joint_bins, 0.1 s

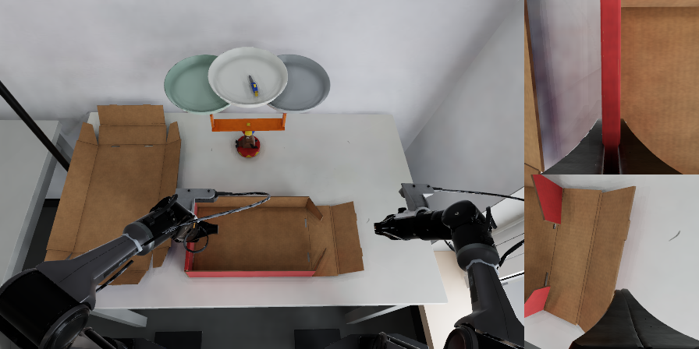R joints -23 81 -49 30 62 -44, 263 -298 115, 22 40 -89, 18 -91 -37, 0. L joints -34 90 -51 8 41 -39, 267 152 45, 18 2 -98, 2 -100 -2, 9. Camera -3 1 850, 48 -3 -87, 1 -100 3

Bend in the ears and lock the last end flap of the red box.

120 133 131 135 126 113 0 128 128 128 128 128 128 0
